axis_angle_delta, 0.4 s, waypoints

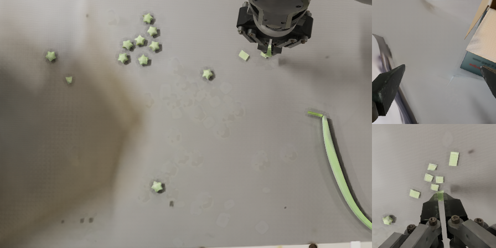R 435 -243 32, 0 0 -100, -16 -99 0, 9. L 289 580 254, 71 -39 -59, -47 -88 1, 88. Camera 146 -197 857, 21 8 -97, 3 -100 -8

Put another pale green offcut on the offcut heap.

right position: 0.8 -1.4 -0.9; rotation: -0.02 -0.05 -1.00 4.3; gripper: 0.5
